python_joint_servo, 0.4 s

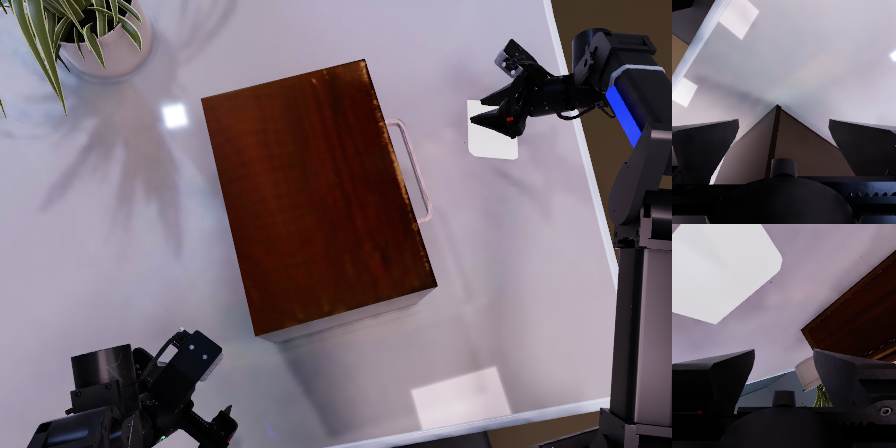R joints -21 162 136 -55 -54 -53, 537 -325 85, 30 73 -62, -64 63 44, 59. L joints -2 75 25 -23 21 45, 206 211 164, 16 -30 -94, 75 65 -8, 90. Camera 196 23 917, 24 -6 -97, -25 -97 0
right.servo_j([-0.366, 2.825, 2.376, -0.959, -0.938, -0.921])
right.gripper.move(0.059)
left.servo_j([-0.029, 1.308, 0.442, -0.410, 0.361, 0.783])
left.gripper.move(0.090)

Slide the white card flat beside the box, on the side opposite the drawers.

right.servo_j([-0.393, 2.661, 2.059, -0.664, -0.703, -1.183])
right.gripper.move(0.060)
left.servo_j([0.439, 1.612, 0.377, -0.295, 0.707, 1.546])
